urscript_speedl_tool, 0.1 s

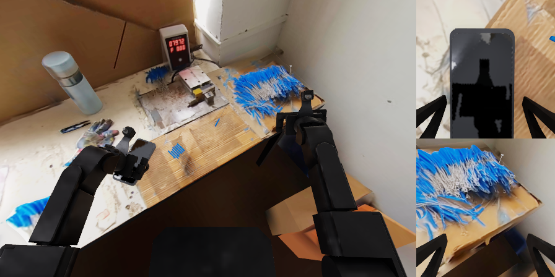R 301 511 392, 10 53 84, 99 -16 -2, 99. L -249 583 243, 14 93 35, 93 -1 -36, 99. Base. Camera 600, 0 87 50, 100 0 0

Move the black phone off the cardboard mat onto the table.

speedl(in_tool([0.000, 0.000, 0.000, 0.00, 0.00, 0.00]), a=5) # right
rq_move(1) # right
speedl(in_tool([0.012, -0.013, -0.019, 0.02, 0.04, 0.00]), a=5) # left
rq_move(2) # left
set_base([0.000, 0.000, 0.00])
